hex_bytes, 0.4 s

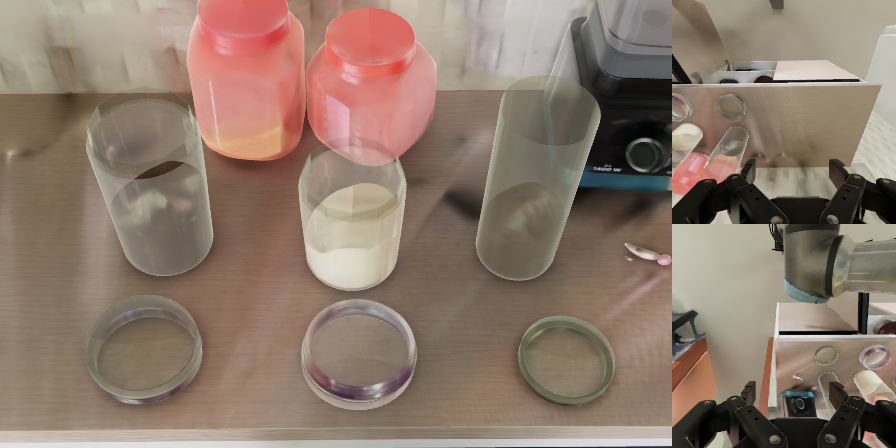R 428 505 249, -4 89 46, -100 -3 -2, 88. L -437 487 364, 0 87 49, -100 0 1, 87. Camera 861, -1 79 61, 100 1 0

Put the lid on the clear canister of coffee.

8008008008008008000007A87049B486E8AD5ED016
